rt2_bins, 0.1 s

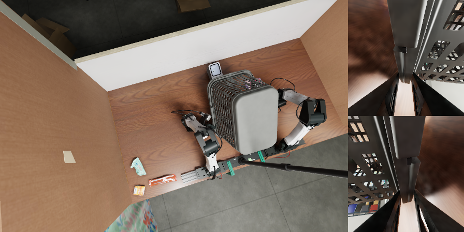R 270 -162 90, -11 92 -38, 58 -25 -77, 24. L 274 150 83, -20 -91 -36, -59 -18 79, 24. Camera 183 463 1190, 21 -7 -97, -29 -96 0

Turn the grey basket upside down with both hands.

0 121 128 123 127 148 126 255 122 128 122 130 148 130 255
